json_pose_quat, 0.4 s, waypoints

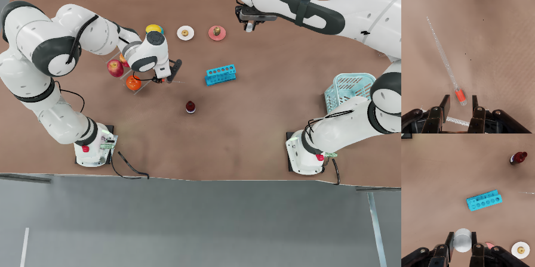R 373 -184 395, 1 1 -100, -2 100 1, 28. L 327 209 40, 4 10 -99, -92 40 1, 36. Camera -280 -21 1177, 26 1 -96, 4 -100 0
{"right": {"position": [0.373, -0.184, 0.395], "rotation": [0.003, -0.011, 1.000, 0.003], "gripper": 0.028}, "left": {"position": [0.327, 0.209, 0.040], "rotation": [0.043, -0.545, 0.837, 0.031], "gripper": 0.036}}

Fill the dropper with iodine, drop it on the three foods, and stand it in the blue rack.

{"right": {"rotation": [0.002, -0.011, 1.000, 0.002], "gripper": 0.000}, "left": {"position": [0.331, 0.211, 0.016], "rotation": [0.045, -0.545, 0.837, 0.029]}}
